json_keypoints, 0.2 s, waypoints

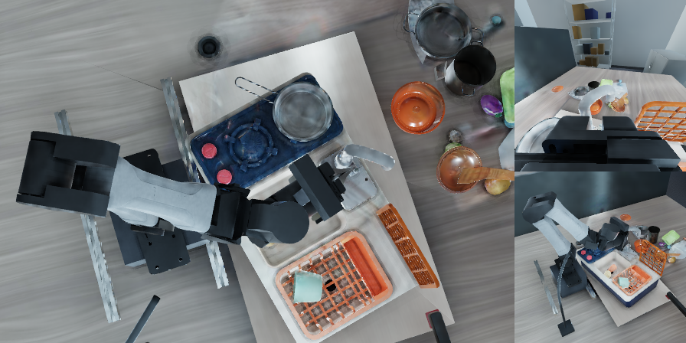R 308 -45 183, 92 26 -28, 26 -96 -3, 0. Camera 126 -181 1525, 4 13 -99, 95 -30 0
{"arm": {"points": [196.8, -76.3, 216.2, 305.1, -35.1, 183.4, 310.4, -54.4, 182.7]}}

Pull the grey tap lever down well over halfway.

{"arm": {"points": [219.3, -75.7, 225.1, 329.3, -38.8, 193.1, 334.0, -58.3, 192.9]}}
